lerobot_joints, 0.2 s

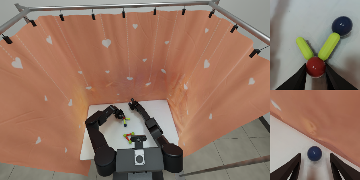R joints -43 -5 28 -43 -14 14 24, 645 58 50, 69 52 -51, 60 -80 -1, 52. L joints 64 -29 -87 61 -34 -49 53, 476 141 27, -22 -60 -77, -65 68 -34, 33. Camera -117 26 1252, 63 -2 -78, -3 -100 -1
{"right_j1.pos": -42.6, "right_j2.pos": -5.2, "right_j3.pos": 27.6, "right_j4.pos": -43.2, "right_j5.pos": -13.5, "right_j6.pos": 14.3, "right_j7.pos": 24.4, "right_grip.pos": 52, "left_j1.pos": 64.2, "left_j2.pos": -29.0, "left_j3.pos": -87.5, "left_j4.pos": 60.8, "left_j5.pos": -34.0, "left_j6.pos": -48.7, "left_j7.pos": 53.4, "left_grip.pos": 33}

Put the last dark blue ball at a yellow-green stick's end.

{"right_j1.pos": -43.5, "right_j2.pos": -6.0, "right_j3.pos": 28.1, "right_j4.pos": -39.6, "right_j5.pos": -13.0, "right_j6.pos": 14.3, "right_j7.pos": 22.2, "right_grip.pos": 54, "left_j1.pos": 64.2, "left_j2.pos": -29.0, "left_j3.pos": -87.5, "left_j4.pos": 60.8, "left_j5.pos": -34.0, "left_j6.pos": -48.7, "left_j7.pos": 53.4, "left_grip.pos": 26}
